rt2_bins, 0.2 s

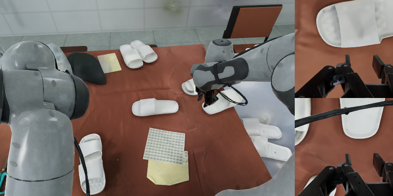R 594 -301 78, 0 0 -100, -93 -38 0, 42. L 607 514 88, 0 0 -100, -96 -28 0, 42. Camera -40 21 860, 66 -5 -75, -8 -100 0

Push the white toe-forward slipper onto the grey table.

0 128 128 128 128 128 128 132 127 138 128 128 128 144 132
